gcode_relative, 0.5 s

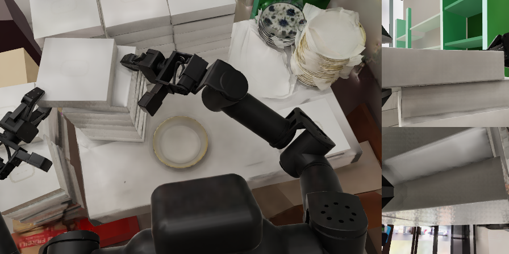R 538 136 337, 53 78 -35, 19 29 94, 0. L 455 364 329, 81 -59 0, 0 0 -100, 54. Camera 21 22 1103, 36 -4 -93, -12 -99 0

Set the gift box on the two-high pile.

T1 G91 G1 X-1.5 Y-7.6 Z1.5 A0.0 B-0.1 C0.2 S0.5
T2 G91 G1 X0.7 Y0.0 Z-2.4 A-0.1 B0.3 C0.1 S22.0
